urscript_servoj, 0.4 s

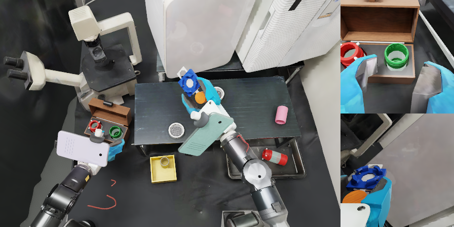R joints 16 57 -45 80 12 5, 392 -132 313, 91 39 -13, 34 -55 76, 63. L joints -27 56 -42 16 36 118, 317 170 104, 74 -25 -63, -31 -95 0, 61. Camera 57 -44 910, 40 -2 -92, -5 -100 0
servoj([0.2707, 0.9923, -0.7894, 1.4016, 0.2035, 0.0889]) # right
rq_move(123) # right
servoj([-0.4710, 0.9770, -0.7342, 0.2860, 0.6212, 2.0620]) # left
rq_move(127) # left

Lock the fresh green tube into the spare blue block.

servoj([0.2708, 0.9913, -0.7894, 1.3963, 0.2035, 0.0923]) # right
rq_move(209) # right
servoj([-0.4610, 1.0493, -0.7108, 0.3249, 0.5175, 2.0159]) # left
rq_move(126) # left
